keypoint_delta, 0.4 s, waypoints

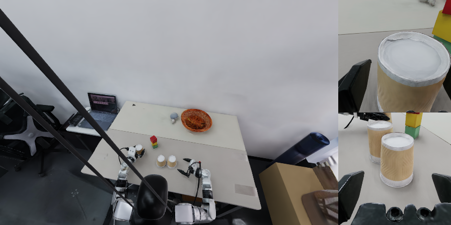R 107 908 377, -83 26 49, 51 1 86, 81. L -205 928 510, 34 27 90, 94 -1 -35, 73. Camera 980, 2 72 70, 100 -2 0

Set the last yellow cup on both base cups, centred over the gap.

R500500501498501495502502503 L500500499492500504511498498
